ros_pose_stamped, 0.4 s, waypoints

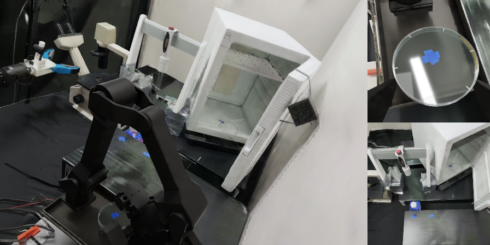R 12 -150 36, 9 54 -84, 98 -17 -1, 82. Camera -313 -328 616, 79 29 -54, 50 -82 28
pose: {position: {x: 0.0123, y: -0.1504, z: 0.0364}, orientation: {x: -0.735, y: -0.615, z: -0.216, w: 0.187}}
gripper: {position: 0.0824}

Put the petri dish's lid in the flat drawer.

pose: {position: {x: 0.0125, y: -0.1478, z: 0.0311}, orientation: {x: -0.732, y: -0.617, z: -0.218, w: 0.188}}
gripper: {position: 0.0804}
